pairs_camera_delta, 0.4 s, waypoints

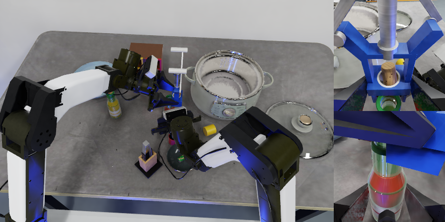R 9 5 830, -29 -53 80, 95 -24 19, 42. L 27 -46 759, 91 29 29, -7 81 -58, 46. Camera 726, 1 -58 -81

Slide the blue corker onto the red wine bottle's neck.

R: grip=-9 | L: position x=-13 y=-1 z=+1 rotation rx=-0.3 ry=-1.4 rz=-0.2 grip=-46
